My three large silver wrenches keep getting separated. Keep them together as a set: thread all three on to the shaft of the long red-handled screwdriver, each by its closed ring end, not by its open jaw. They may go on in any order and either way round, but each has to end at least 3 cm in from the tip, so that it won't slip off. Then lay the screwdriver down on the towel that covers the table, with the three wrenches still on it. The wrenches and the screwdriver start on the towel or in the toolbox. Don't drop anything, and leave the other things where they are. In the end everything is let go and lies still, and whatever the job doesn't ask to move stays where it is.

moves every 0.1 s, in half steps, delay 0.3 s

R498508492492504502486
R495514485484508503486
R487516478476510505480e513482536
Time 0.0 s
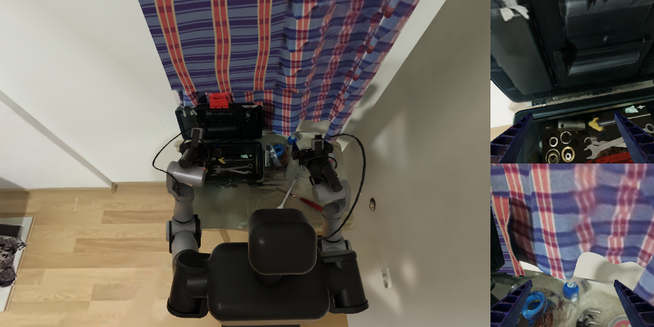C565 R567745394483526595598498519104e587767282 L459748391510559580599503486103e442755299

R486522471470514506486e518472547
R488526466468514502481
R481530460467514505487
R481534456468516507487e498474541
R480538454465516506492e531464541
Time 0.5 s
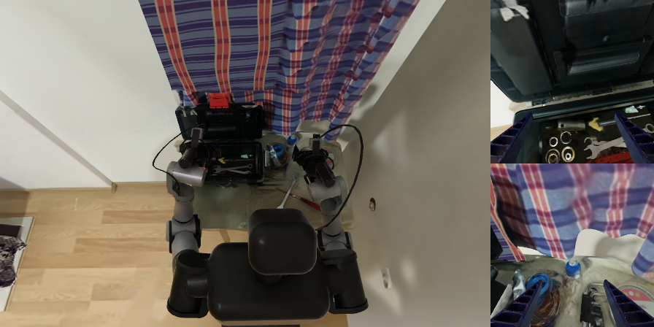C565 R565752387492548587600506506072e589763290 L459748391510559580599503486103e442755299

R485542452466514503489
R483542451468514502493
R498530468479508497500e592406533
R497528470479508499492e536440525
R487542455470512503492
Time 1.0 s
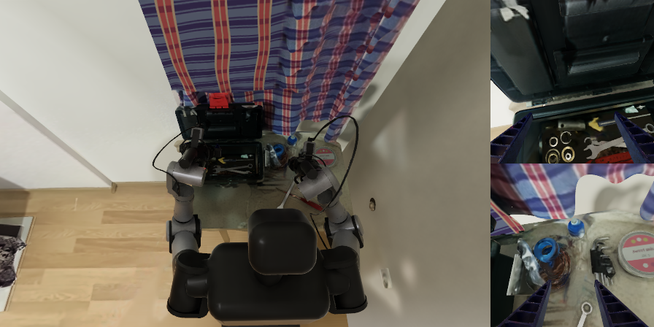C565 R560763374498573569598513488053e597751300 L459748391510559580599503486103e442755299

R492526470480508501500
R492526470480510501493e508466516
R487540455471514505493e505462520
R493526472481508502500
R493528472481508502493
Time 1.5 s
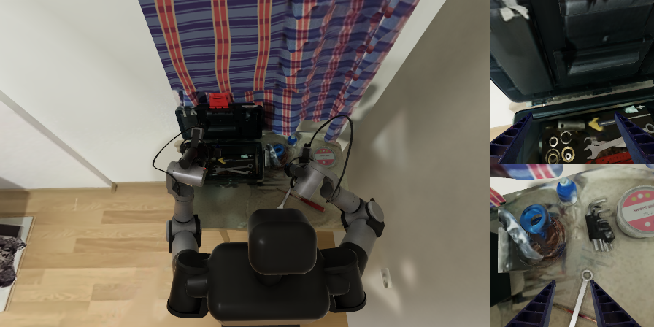C565 R557771365502585552597512477042e607737307 L459748391510559580599503486103e442755299

R485540456469514504493e491488513
R483544452465516506495e487486515
R490536465471514505500
R493526477479510503500
R494522478481510502500e498482510
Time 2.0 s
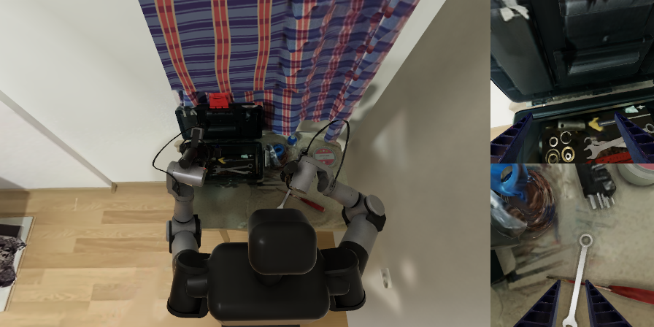C565 R554781354502596527592508463032e606732310 L459748391510559580599503486103e442755299

R494522478479510503500e503474510
R500518487483508502500
R498516487487506500500
R497514488489506501500
R497512490490504503500e508472507
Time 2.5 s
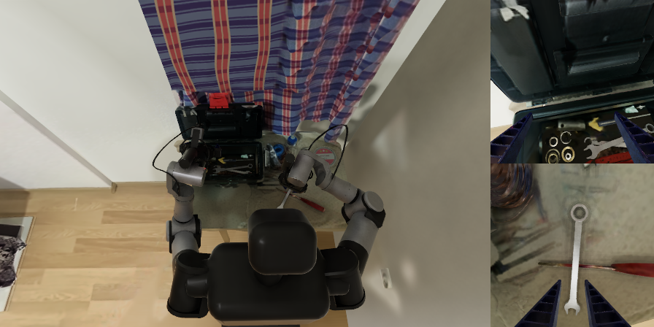C565 R552786349501599511589504455031e605729312 L459748391510559580599503486103e442755299

R497512490492504502500e511464508
R505510496493504499500
R498512492491504500500
R498506496
Re504484503
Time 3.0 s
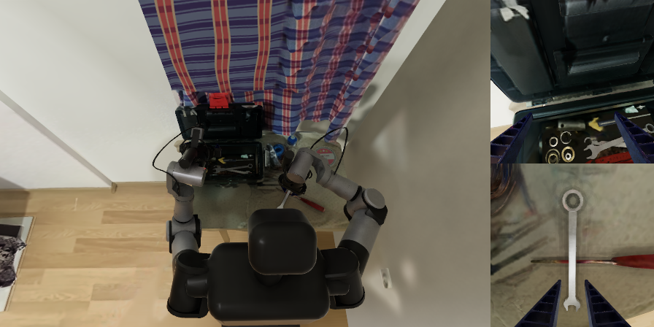C565 R551789346500600502587501451031e606726313 L459748391510559580599503486103e442755299

Re506482504
hold
hold
hold
hold
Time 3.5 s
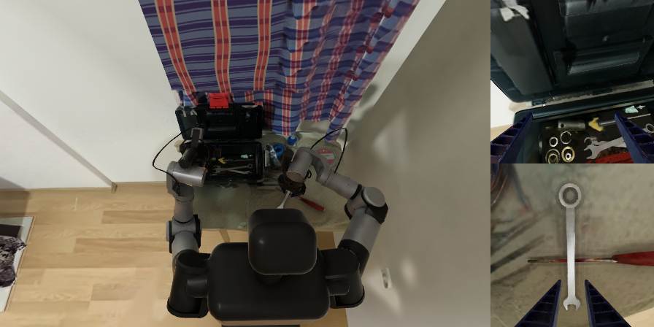C565 R551790345500600500587500450031e605724314 L459748391510559580599503486103e442755299

hold
R497504499
R496508495501502502500
R494512496
R496514495502502499500e506480504
R496510497e505472506
R502506499
R499510498
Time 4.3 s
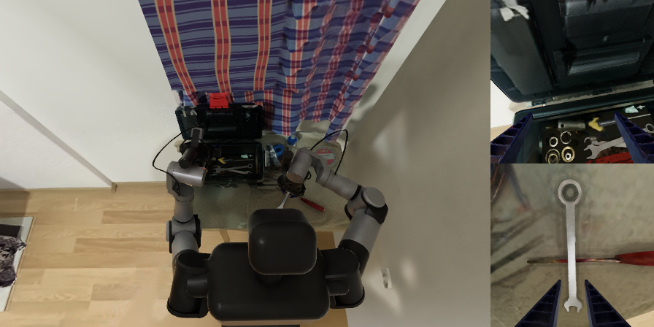C565 R550793345499600500586501448031e606724314 L459748391510559580599503486103e442755299

R500512500
R499514498
R499512498e501490502
R499510498e502486504
R504506503
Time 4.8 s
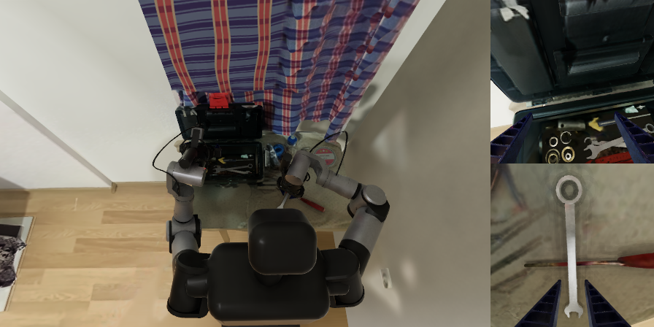C565 R550795345500600501586500448031e606722314 L459748391510559580599503486103e442755299

R500508500
R500508500
R500508500
R499510498
R499510498
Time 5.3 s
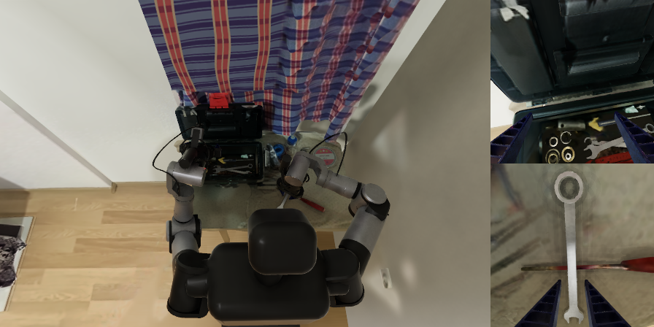C565 R550797345500600501586500448031e606721315 L459748391510559580599503486103e442755299

R499510498
R500500500
hold
hold
hold
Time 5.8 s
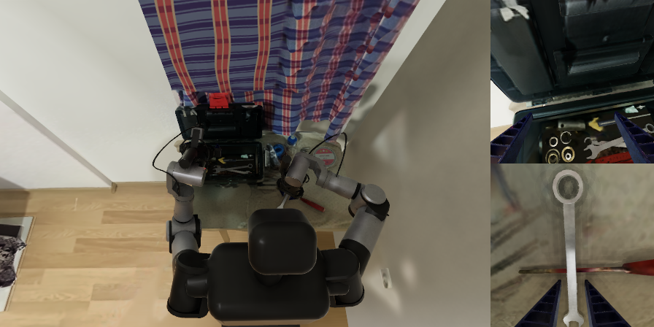C565 R550798345500600501586500448031e606721314 L459748391510559580599503486103e442755299

R500500500500500500484
R500500500500500500484
R500500500500500500476
R500500500500500500483
R500500500500500500490
R500500500500500500490
R500500500500500500490
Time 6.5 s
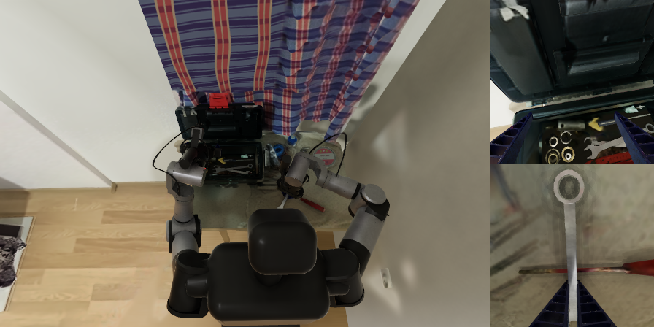C565 R550798345500600501586500448011e606721315 L459748391510559580599503486103e442755299

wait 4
R500490500
R500482500
R481466498500504500490
R464456495500506500490 Le476492496
R442462490501510502490 Le471490496
R435472485499516503490
R450482484499512503490e473482518
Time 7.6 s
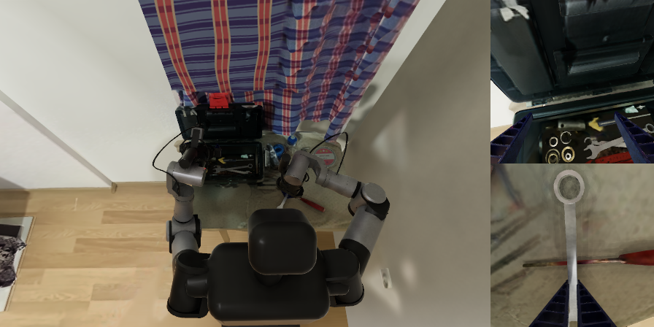C565 R547792344500600500584500446011e604719316 L459748392510559580599502486103e441755299

R452488488501514502490e472482516
R441494484498522501490 Le471490496
R435496481497520504490 Le469488495
R438500483499520503490
R434504483498522501490
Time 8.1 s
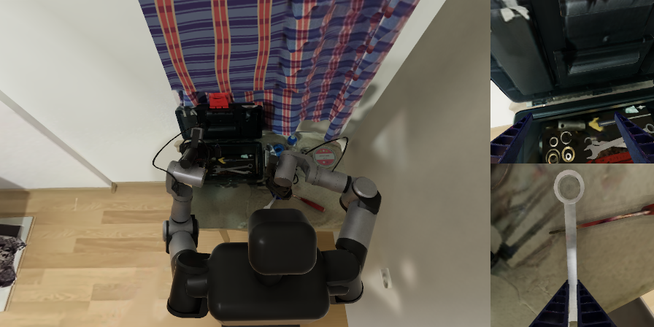C565 R532788340498600499574500432011e596718320 L459748392510559580599502486103e438754299

R434504483498520501490
R437508484499518503490e453498509 Le471488496
R436514482499518503490e453500508 Le469486495
R450512484500512500490
R454518487500508500490
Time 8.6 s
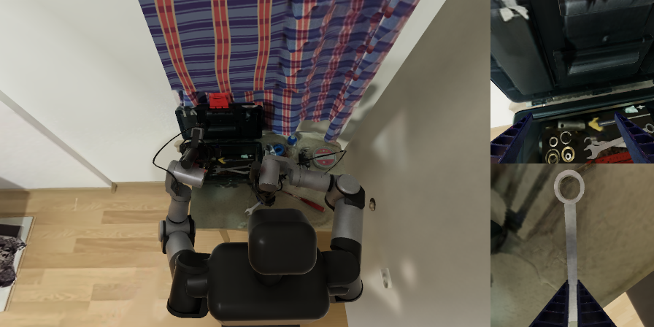C565 R515790335496600498559500419011e583720323 L459748392510559580599502486103e435753298

R450526489500508500490
R469526491 Le476486496
R490520498 Le471484496
R501514502
R499510498
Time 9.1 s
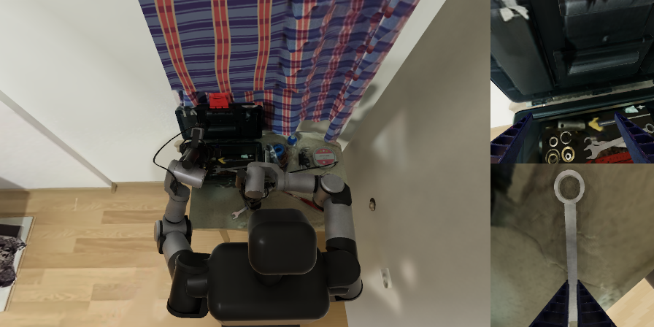C565 R503795331496600497552500415011e574722324 L459748392510559580599502486103e432751298

R500506500
R499504498
R498502501500500500514 Le480488496
R498502501500500500505 Le481488498
hold
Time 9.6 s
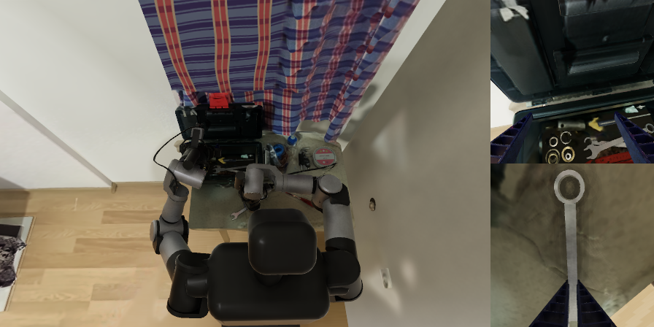C565 R504797331496600497552500415011e573723324 L459748391510559580599503486103e429750297

hold
hold
hold
hold
hold
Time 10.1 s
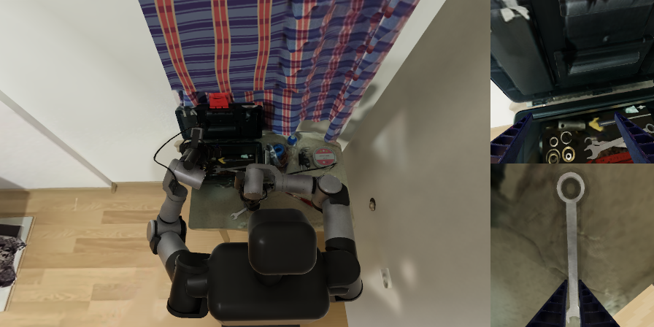C565 R503797331496600497552500414016e573723324 L459748391510559580599503486103e428749297

hold
R500494500 L508502485495504503485
R500488500 L518506469492508506485
R500476500 L528504453486516511478
R500468500 L535508443478524513485e472458516
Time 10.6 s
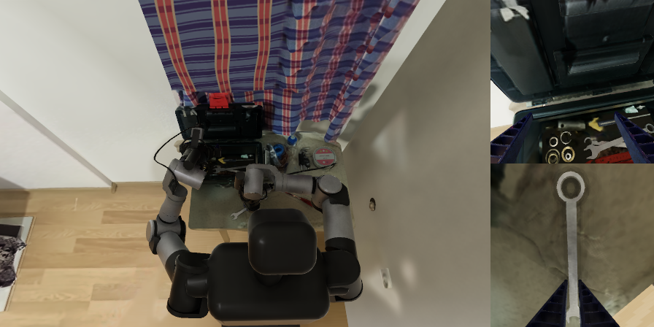C565 R503797331496600497552500415016e573723324 L459749390510561579599503485097e426747297

R501478502 L520500468488514508492e466458508
R512484503501506502500 L516504468489510510488
R524482504499510503500 L533514448484518512488
R523484502499508503500 L531508454487516511494e483466511
R530486501499514503500 L530510452487514511492e478460509
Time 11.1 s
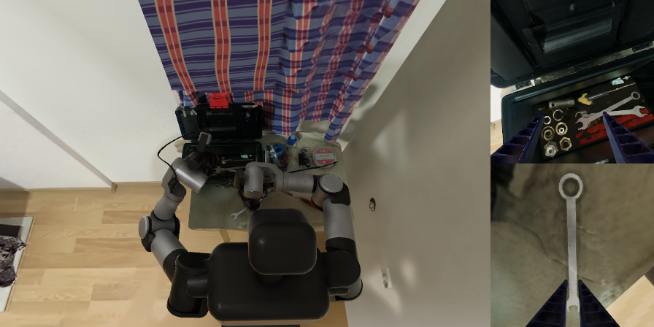C565 R504793331495600498551500414016e575721324 L466752379515572567595508471070e422741300

R538488501500522504500 L533514448486516511492
R542488504500524504500 L538518446485518510500
R544490503501524506500 L538520446485516510492e499472516
R548492503501524506500 L540522445486516511493e495460518
R553494503500524504500 L535522449486518513500
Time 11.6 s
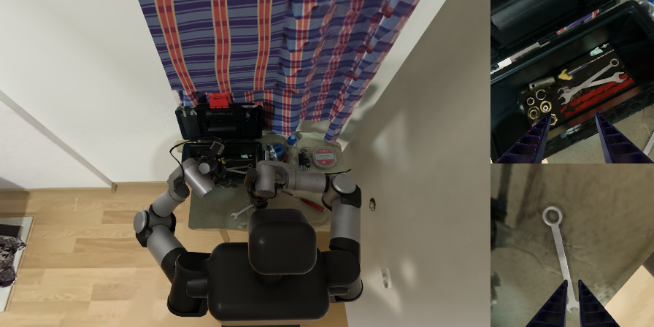C565 R513789332492600498536501407016e586720323 L474756365517583554589511455056e421735303

R530494503499514503500 L524514471490512507500
R535496503500514504510 L524518473490510507492e502474513
R550496502500520504510 L533530459486514509492e506470517
R563498505500524504505 L537534453486516511500
R532496502500514504500 L524518473492510506500
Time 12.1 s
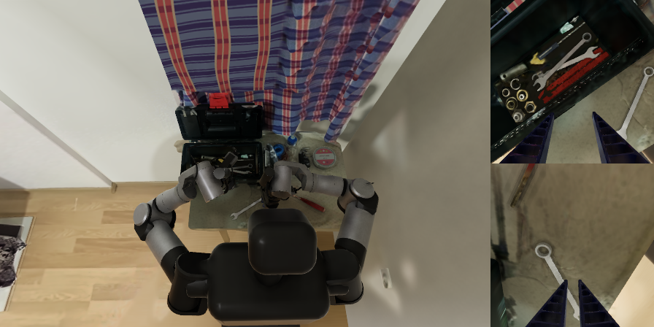C565 R523788333487599500519503402020e599720318 L483762353516590541582511443046e422729307

R538498501499516503506 L524524477490512507492e510478515
R553498503500522504506 L532538471485514510492e519474520
R565500506500524504500e561500452 L535544467486516511500
R563498502501526506507e559500447 L538546468483518511500
R567500505501528506507 L537550471481518511500
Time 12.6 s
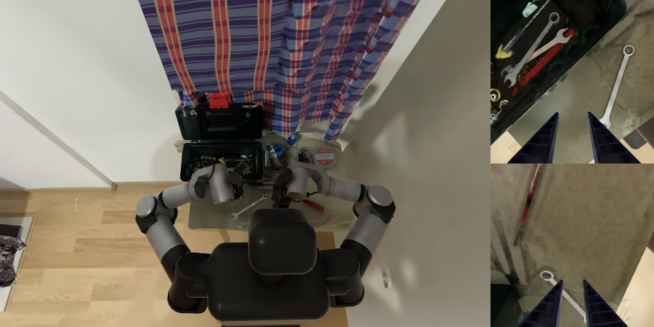C565 R537788335484599503500503400030e613718310 L491770344513595527573510432035e427725311

R561500506500524504500 L532544478485514510500e533480522
R562502503498526505505 L530544479484516512500e536472523
R564502504498528505505 L526546485483518515500
R555502502499522503500 L526538485485516510500
R544500503500522504500 L518530491490510507500e527484514
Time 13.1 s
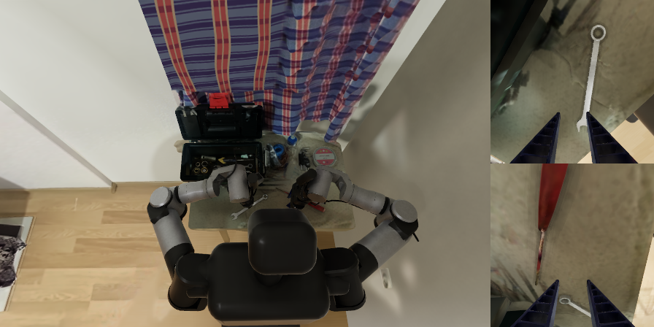C565 R553788336480598507477502403039e626715297 L500783336506599511561505421034e436724316

R539502503500522504500 L515526495494506505500e520474513
R538502501499520503500 L513522498497504504500
R529500499500516504500 L512518497496504502500
R516500501501508502500 L508508498
R513500500500504500500 Le504472507
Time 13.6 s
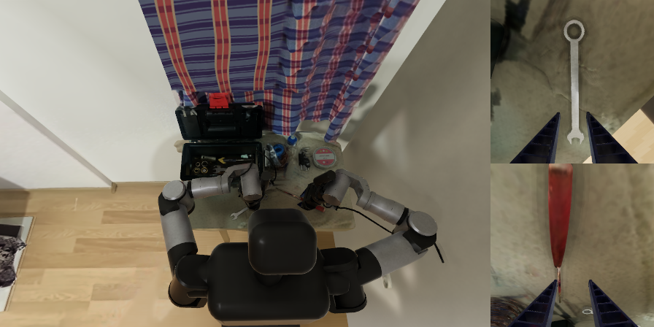C565 R565789337478597511458501409041e633710287 L505791333501600501553500415034e444721320

R513498500500504500500 Le500464509
R516500501498504501500 L496498506
R514500502499504503500
R515500504
R514500502500504500500
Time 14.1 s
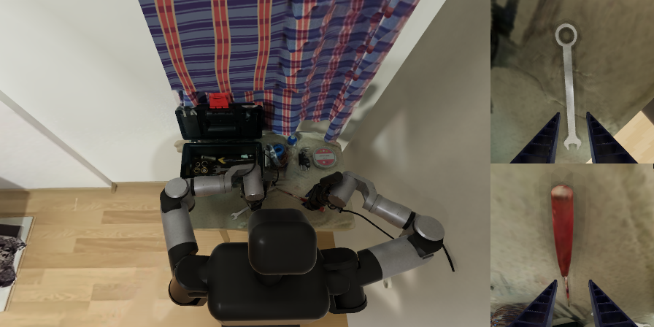C565 R569789337478597512453500411041e635707283 L506793333500600499552499415034e446718321

R512498503500506500500 Le502478504
R509498500 Le502478504
L495498504
hold
hold
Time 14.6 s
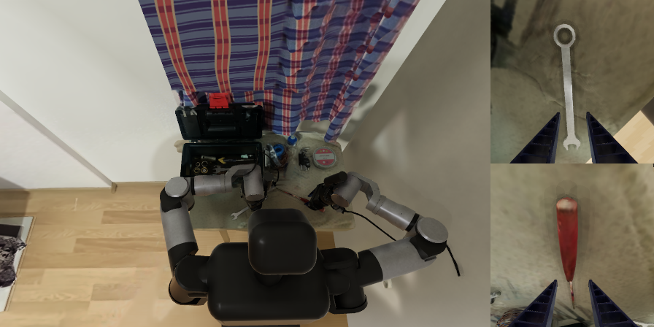C565 R572789338478597513450500413041e636705282 L506792333500600500552500415034e446717321

hold
hold
hold
hold
hold
hold
